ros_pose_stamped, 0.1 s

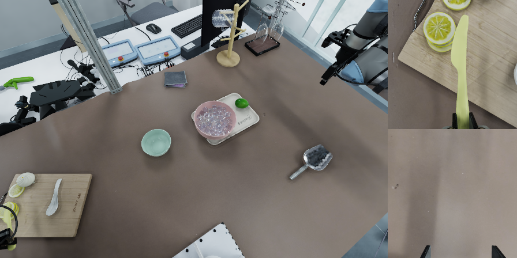R 342 -840 205, -5 -1 -100, 8 -100 1, 87. L 444 531 82, 0 -1 -100, -1 -100 1, 20. Camera 153 -21 799, 42 -26 -87, -52 -85 0
right_pose: {position: {x: 0.3423, y: -0.8398, z: 0.2051}, orientation: {x: 0.999, y: 0.041, z: -0.024, w: 0.005}}
right_gripper: {position: 0.0870}
left_pose: {position: {x: 0.4436, y: 0.5312, z: 0.0819}, orientation: {x: 1.000, y: -0.005, z: -0.001, w: 0.003}}
left_gripper: {position: 0.0203}

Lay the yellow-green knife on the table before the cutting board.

right_gripper: {position: 0.0876}
left_pose: {position: {x: 0.3364, y: 0.5349, z: 0.0836}, orientation: {x: 1.000, y: -0.005, z: -0.001, w: 0.003}}
left_gripper: {position: 0.0001}
